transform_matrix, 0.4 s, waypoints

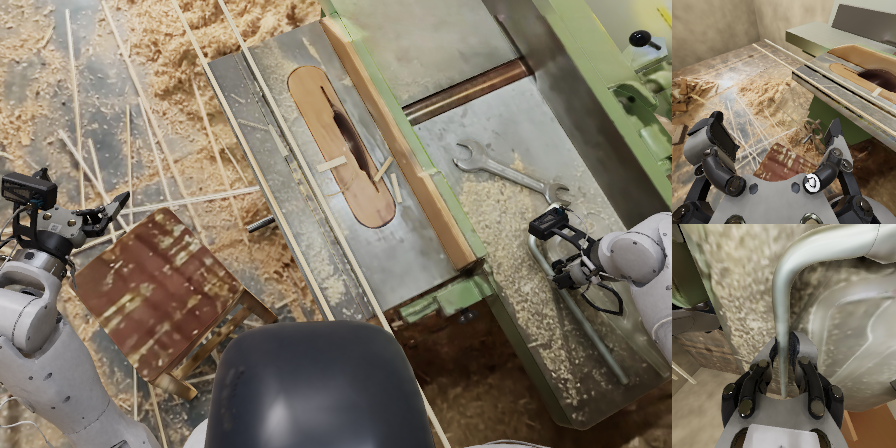R 320 -484 23, -3 16 -99, 51 -84 -16, 17. L 462 351 160, 94 -25 -25, -26 -97 1, 121. Camera 157 3 1002, 27 -6 -96, -2 -100 6
right matrix: 0.857 0.515 -0.030 0.320 0.512 -0.843 0.165 -0.484 0.059 -0.157 -0.986 0.023; gripper: 0.017
left matrix: 0.243 -0.255 0.936 0.462 -0.055 -0.967 -0.250 0.351 0.969 0.009 -0.249 0.160; gripper: 0.121

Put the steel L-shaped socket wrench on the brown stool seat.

right matrix: 0.882 0.469 -0.042 0.320 0.464 -0.850 0.249 -0.489 0.082 -0.239 -0.967 0.032; gripper: 0.000
